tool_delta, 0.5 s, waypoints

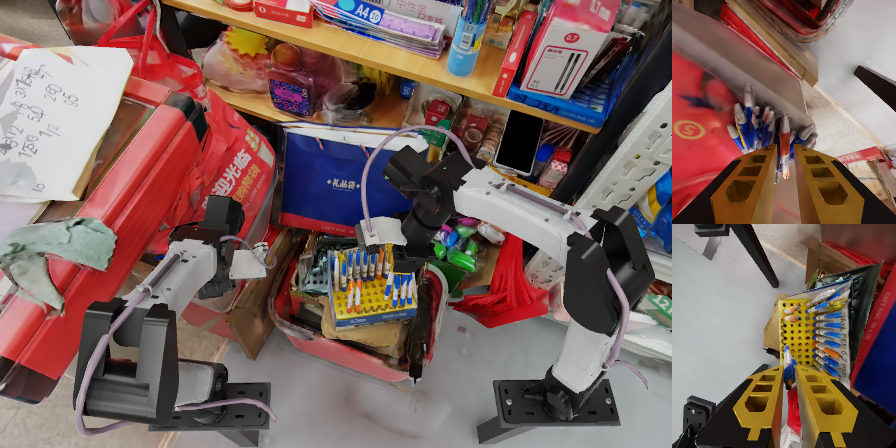R 106 841 387, -34 92 -21, -17 16 97, 10. L -240 909 390, -24 95 22, 21 27 -94, 15. Camera 959, 0 87 49, 100 0 0

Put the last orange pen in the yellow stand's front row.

R499500501500499500490 L503496501501504501499
